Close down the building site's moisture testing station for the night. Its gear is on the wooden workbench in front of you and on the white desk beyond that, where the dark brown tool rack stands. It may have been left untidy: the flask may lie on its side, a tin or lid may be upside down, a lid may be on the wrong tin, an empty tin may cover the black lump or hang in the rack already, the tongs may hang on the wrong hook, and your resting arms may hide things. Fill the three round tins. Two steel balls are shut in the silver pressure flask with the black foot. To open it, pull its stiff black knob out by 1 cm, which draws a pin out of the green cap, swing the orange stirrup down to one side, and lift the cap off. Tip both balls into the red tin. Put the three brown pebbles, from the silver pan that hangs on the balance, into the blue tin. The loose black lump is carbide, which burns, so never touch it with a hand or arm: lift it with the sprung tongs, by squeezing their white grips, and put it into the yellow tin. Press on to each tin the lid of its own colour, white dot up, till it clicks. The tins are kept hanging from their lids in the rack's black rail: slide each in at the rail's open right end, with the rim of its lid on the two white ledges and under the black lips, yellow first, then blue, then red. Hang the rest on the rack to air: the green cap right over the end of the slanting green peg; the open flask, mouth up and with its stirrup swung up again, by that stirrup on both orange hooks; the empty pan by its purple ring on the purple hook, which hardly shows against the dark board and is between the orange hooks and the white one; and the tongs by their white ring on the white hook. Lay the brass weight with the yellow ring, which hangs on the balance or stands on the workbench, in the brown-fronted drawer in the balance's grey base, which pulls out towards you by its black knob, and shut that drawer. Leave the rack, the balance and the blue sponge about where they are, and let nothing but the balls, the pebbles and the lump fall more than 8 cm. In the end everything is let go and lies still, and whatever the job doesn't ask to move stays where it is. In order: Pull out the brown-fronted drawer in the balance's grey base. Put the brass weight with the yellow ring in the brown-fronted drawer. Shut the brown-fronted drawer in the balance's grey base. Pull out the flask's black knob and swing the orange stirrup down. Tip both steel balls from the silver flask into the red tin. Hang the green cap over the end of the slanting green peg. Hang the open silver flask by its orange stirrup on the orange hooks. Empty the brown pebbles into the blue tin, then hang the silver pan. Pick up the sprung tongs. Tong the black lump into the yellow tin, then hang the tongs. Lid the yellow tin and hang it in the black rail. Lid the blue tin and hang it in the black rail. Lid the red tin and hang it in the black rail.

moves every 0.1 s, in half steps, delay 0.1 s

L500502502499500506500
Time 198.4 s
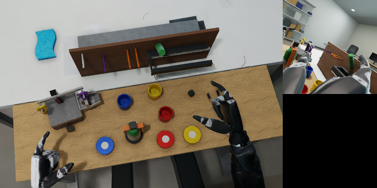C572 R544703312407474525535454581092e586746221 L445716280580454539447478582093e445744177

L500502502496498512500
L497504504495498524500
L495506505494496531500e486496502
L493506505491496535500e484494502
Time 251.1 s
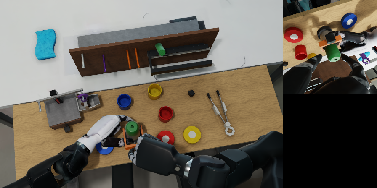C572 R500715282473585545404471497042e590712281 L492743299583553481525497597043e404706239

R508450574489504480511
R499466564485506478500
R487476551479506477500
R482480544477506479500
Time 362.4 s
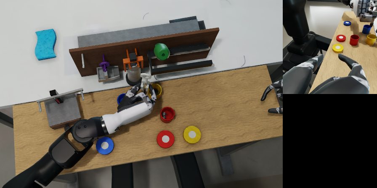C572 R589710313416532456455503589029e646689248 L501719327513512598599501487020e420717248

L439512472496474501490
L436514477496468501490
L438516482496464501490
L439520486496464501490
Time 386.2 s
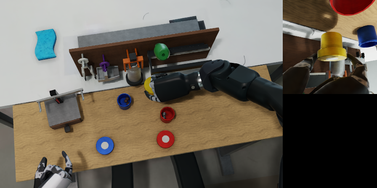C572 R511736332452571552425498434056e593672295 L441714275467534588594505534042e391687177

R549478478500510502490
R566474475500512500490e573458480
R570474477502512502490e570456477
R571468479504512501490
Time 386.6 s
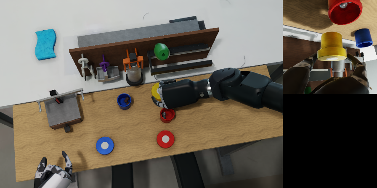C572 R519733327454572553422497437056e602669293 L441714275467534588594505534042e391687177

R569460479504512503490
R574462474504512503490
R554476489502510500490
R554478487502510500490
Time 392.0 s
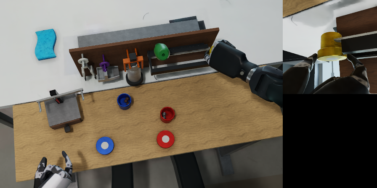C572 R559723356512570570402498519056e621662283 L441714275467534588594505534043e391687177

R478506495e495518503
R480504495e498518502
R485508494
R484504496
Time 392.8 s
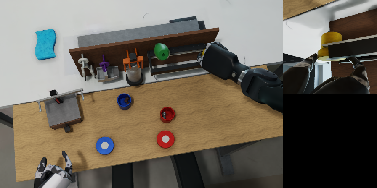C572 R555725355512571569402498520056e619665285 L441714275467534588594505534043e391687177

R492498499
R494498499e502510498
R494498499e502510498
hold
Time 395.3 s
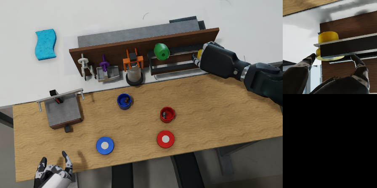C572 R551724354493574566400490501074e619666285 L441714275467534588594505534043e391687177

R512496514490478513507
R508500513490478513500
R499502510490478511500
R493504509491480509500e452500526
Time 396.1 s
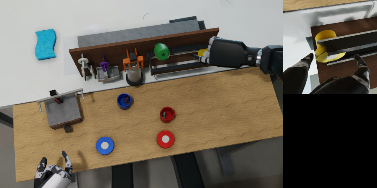C572 R551723356470578554405477481078e610667290 L441714275467534588594505534043e391687177

R456496494e476480511
R456496494e474478513
R464486497
R466482499
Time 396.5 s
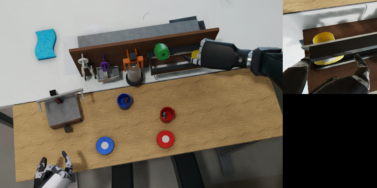C572 R545724354470579554405477481078e607665291 L441714275467534588594505534043e391687177

R476492501
R476496499
R480496497e481482507
R482496498e479480507
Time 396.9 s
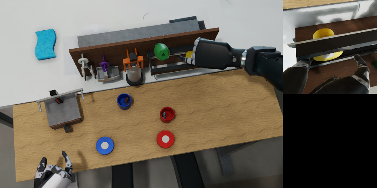C572 R541724354470578554405477481078e605664292 L441714275467534588594505534043e391687177

R474486498
R474488498
R482494500
R488498500
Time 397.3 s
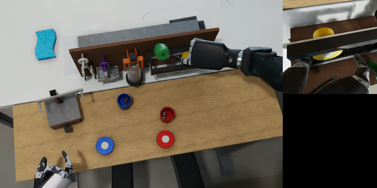C572 R538723354469578554405476480078e603661293 L441714275467534588594505534043e391687177

R492498499
R494498499e490490503
Re490490503
R492492501
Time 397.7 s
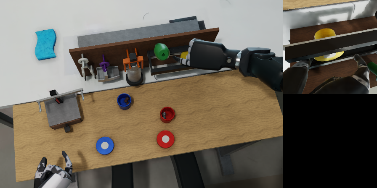C572 R538724353470579554405477481078e602661293 L441714275467534588594505534043e391687177

R492492503
R496496501
R498496502
hold
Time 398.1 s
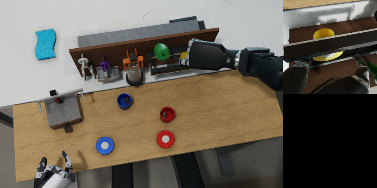C572 R537723353470578554405477480078e601660294 L441714275467534588594505534043e391687177

hold
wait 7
R504494499
R508488499
R519472493
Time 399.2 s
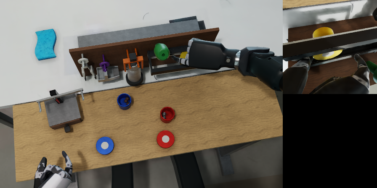C572 R536722354469578554405476480078e602659293 L441714275467534588594505534043e391687177

R532458486
R540446471
R546440462e549430466
R532444458504498499500e541434469
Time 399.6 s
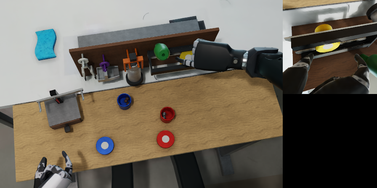C572 R541715347468579552405476479078e607652290 L441714275467534588594505534043e391687177

R509442461508494499500
R475468464508486499496
R454498466508478497500
R451514473506480497500
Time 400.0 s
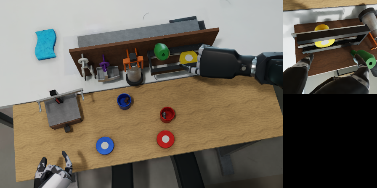C572 R539709340465576554407478470078e610645288 L441714275467534588594505534043e391687177

R442522470504478499500
R436526469504476499500
R430532468505476497500
R430534468505476497500
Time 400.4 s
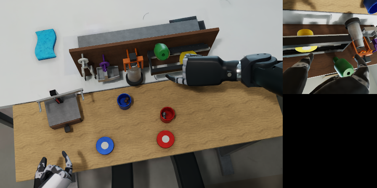C572 R529711335458575552412480458078e604647290 L441714275467534588594505534043e391687177

R428532466505474497500
R428532466505474497500
R430534462505476497500
R433536457505476497500
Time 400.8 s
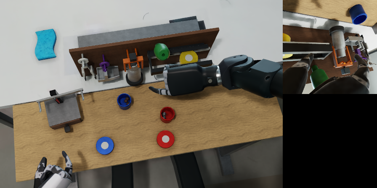C572 R516716329452573548419483443078e595650294 L441714275467534588594505534043e391687177

R440536453505478497500
R444536448504480499500
R449538445504480499500
R453540441503480496500
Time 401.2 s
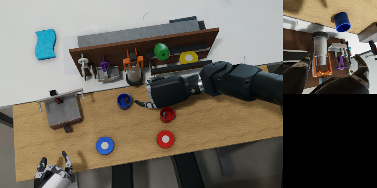C572 R505721322446572544428487432078e587653297 L441714275467534588594505534043e391687177

R453540441503482496500
R454540439505482497500
R454540437503480496500
R454540437502480498500
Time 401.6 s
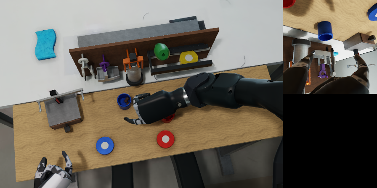C572 R496727311441571539437490423078e580657298 L441714275467534588594505534043e391687177

R454540439505482497500e463534503
R454542437503482496500
R456542436501482496500
R458542440503482496500
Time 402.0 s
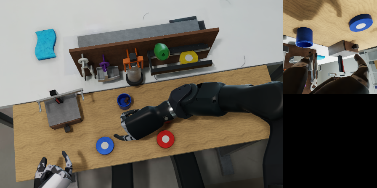C572 R487734299438571533447494415078e571662298 L441714275467534588594505534043e391687177

R459534446502484498500
R471528460502488498500
R478528471502490498500
R481526477502492498500
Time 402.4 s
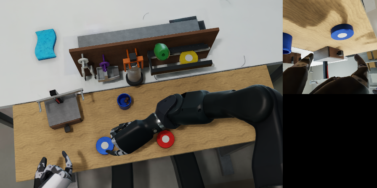C572 R481738292435570529455495411078e565665298 L441714275467534588594505534043e391687177

R483526479502494498500
R486522482
R490520486500496498500
R491518489
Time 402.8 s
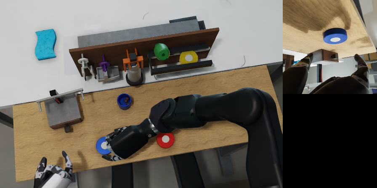C572 R478741288434570528458496409078e561668297 L441714275467534588594505534043e391687177

R495516491
R497516494502498498500
R496518497
R496520497e500524498
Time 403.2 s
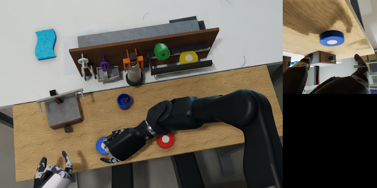C572 R476743287434570527459497409078e559670297 L441714275467534588594505534043e391687177

R498514498e504520499
R504512499
R506510501
R504508503
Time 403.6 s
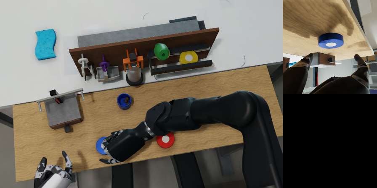C572 R476744287434570527459497409078e559672297 L441714275467534588594505534043e391687177

R504506503
R504506501
R504506501
R504506501
R504506501
R504506503
R504506503
R504506501
R504506501
R502514500
R500520502
R496526501
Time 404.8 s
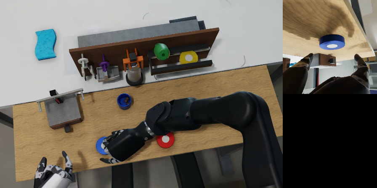C572 R476745287434570528459497409078e559673297 L441714275467534588594505534043e391687177

R494528499
R494526497
R495524495
R494520497
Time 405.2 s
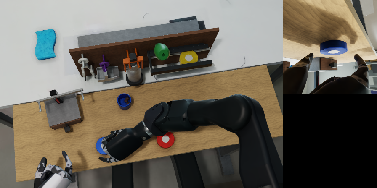C572 R474749288434570528458498409078e557676296 L441714275467534588594505534043e391687177

R496518497
R496520497
R496518499
R498512498498498500460
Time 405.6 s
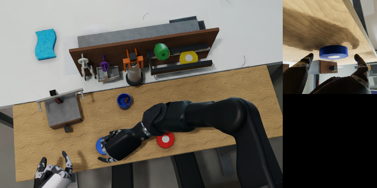C572 R473752289434570528458497409078e556679295 L441714275467534588594505534043e391687177

R501508496498498498460
R502506498500498498460
R502506498500498498460
R502506498500500498460
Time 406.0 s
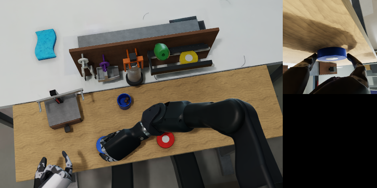C572 R473753289434570527459497409056e555680295 L441714275467534588594505534043e391687177

R502506498
R503504496
R502504498
R504504501
R504504501
R504504501
R504504501
R504504499
R502504498
R502504500
R502504500
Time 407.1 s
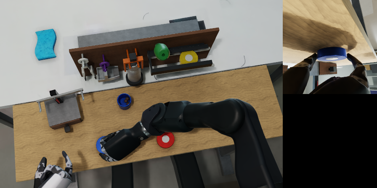C572 R473753289434570527459497409056e555680295 L441714275467534588594505534043e391687177

R502504498
R502504498
R502494500
R502484500
R510464515500502502490
R514444534499506508490
R522440560498512512490
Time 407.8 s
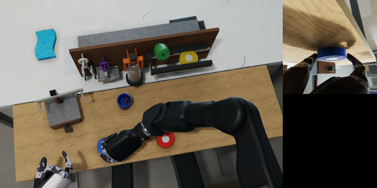C572 R474749289434570526459495409056e558677296 L441714275467534588594505534043e391687177

R529448571498514514490
R534456575498516514490
R521470551501512510490
R523476552498512512490
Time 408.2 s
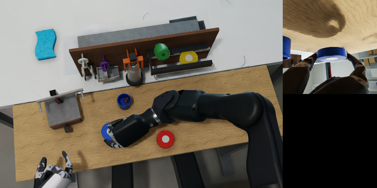C572 R478742299431566530453492412056e564675297 L441714275467534588594505534043e391687177

R528476560496514516490
R534476575496516518490
R527488554499512510490
R524496548499512508490e531526496
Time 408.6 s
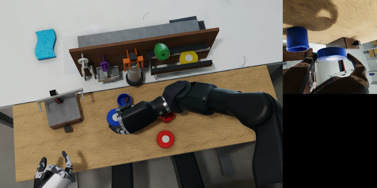C572 R483737309428561534448486416056e570676297 L441714275467534588594505534043e391687177

R520494543496512512490e529534494
R528504544497512510490
R529510538497510506490
R520502531497508506490
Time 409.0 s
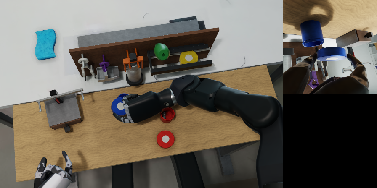C572 R487737317427556538444481420056e574681297 L441714275467534588594505534043e391687177

R511498522497504506490
R510498517497504506490
R508498517499504506490
R506496515499504506490
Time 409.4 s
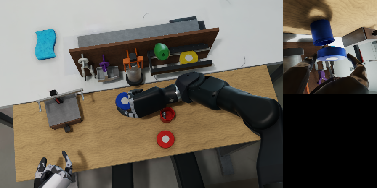C572 R489737321426555539442479421056e575683296 L441714275467534588594505534044e391687177

R506496517499504504490e511520495
R504494517499504506490e509522493
R511506512
R509508505
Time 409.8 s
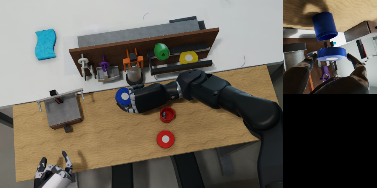C572 R489735324425552541441476423056e576686295 L441714275467534588594505534044e391687177

hold
hold
hold
hold
R502506500
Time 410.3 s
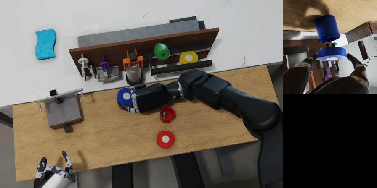C572 R490736324425552541441476423056e576687295 L441714275467534588594505534044e391687177

R500516500
R500526500
R496532497
R494528497
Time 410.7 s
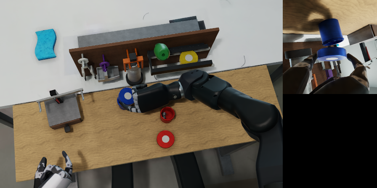C572 R491739325425552541441476423056e575689294 L441714275467534588594505534044e391687177

R493524495
R487514494e491524491
R485508494e491522493
R485508494496502497490
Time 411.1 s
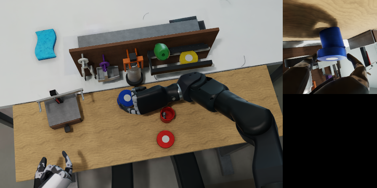C572 R490742325425552541441477422056e573693293 L441714275467534588594505534044e391687177

R484508496499500494490
R486500498502500488490
R486498496502500482490
R492496499503498478490
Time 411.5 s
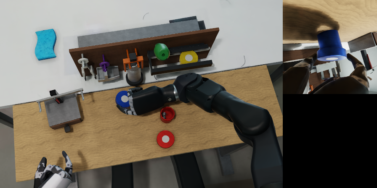C572 R487744324429557542439479424056e572692293 L441714275467534588594505534044e391687177

R494494499505498478490
R494496501505498478490
R494496499505498478490
R494502499504498484490
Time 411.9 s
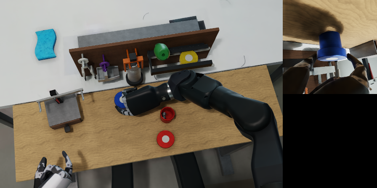C572 R487744324438566542437489423056e570686295 L441714275467534588594505534044e391687177

R494508499503498490490
R494508499
R496514497501500494490
R498516498501500494490
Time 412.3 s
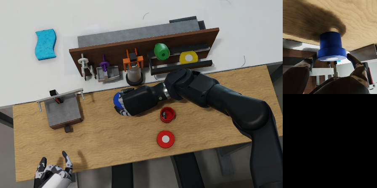C572 R486745324441568543437494422056e568684296 L441714275467534588594505534044e391687177

R499516496
R501516496e490496501
R503514496e490496501
R501514496
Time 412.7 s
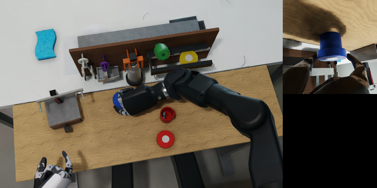C572 R485745324441569543437495422056e567683296 L441714275467534588594505534044e391687177

R503516494
R503514494
R503514496
R502514498
R503514496
R503516494
R503514496
R503514496
R503514496
R503514496
R505514497
R502508498
R504502499
R504484499
R504466499
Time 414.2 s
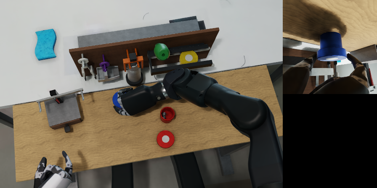C572 R485745324442569543437496422056e567682296 L441714275467534588594505534044e391687177

R502452500
R499440508
R497446510e503452506
R497454510e499458506
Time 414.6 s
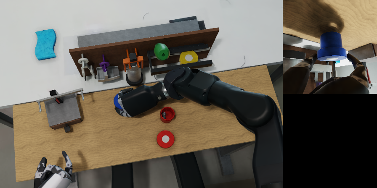C572 R487741322444572542437496422056e569677297 L441714275467534588594505534044e391687177

R495466509
R491472509503500505490
R493482507
R493484505
